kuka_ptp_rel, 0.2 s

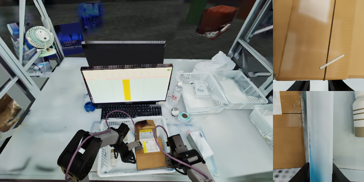R joints 16 52 35 -58 5 12, 169 -197 104, 28 -1 -96, 6 -100 3, 19. L joints -28 105 51 -39 39 37, 190 10 31, -33 -54 -77, -80 -28 53, 19. Camera -55 -6 880, 68 0 -73, -1 -100 0

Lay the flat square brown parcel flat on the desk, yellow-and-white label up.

R: PTP_REL {A1 -0.06, A2 0.06, A3 0.08, A4 -0.13, A5 -0.18, A6 -0.09}
R: GRIP(0.0)
L: PTP_REL {A1 1.98, A2 0.71, A3 1.08, A4 -1.72, A5 3.54, A6 1.19}
L: GRIP(39.6)
